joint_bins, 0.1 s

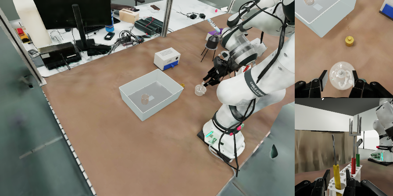R joints -13 53 41 -113 41 95 -143, 256 -124 159, -84 54 4, 54 84 1, 35. L joints -35 -14 -20 -167 43 142 -131, 256 341 110, 39 34 -86, 65 -76 -1, 54. Camera -57 1133 788, 48 -45 -76, -62 -78 7

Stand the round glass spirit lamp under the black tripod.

128 128 128 128 128 128 128 104 130 130 128 128 132 130 126 156
